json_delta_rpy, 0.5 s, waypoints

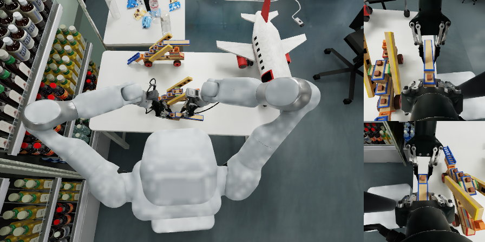R 367 -39 163, -2 46 -89, 99 -9 -7, 31. L 371 15 145, -13 -54 -83, -99 11 8, 31. Camera -27 -25 1216, 32 -1 -95, -6 -100 -1

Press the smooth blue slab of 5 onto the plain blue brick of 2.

{"right": {"position": {"x": 0.6, "y": -0.4, "z": 6.2}, "rotation": {"roll": 0.1, "pitch": 0.1, "yaw": 0.1}, "grip": 0.00}, "left": {"position": {"x": -0.1, "y": 2.7, "z": -6.0}, "rotation": {"roll": 0.2, "pitch": -0.1, "yaw": 0.2}, "grip": 0.00}}
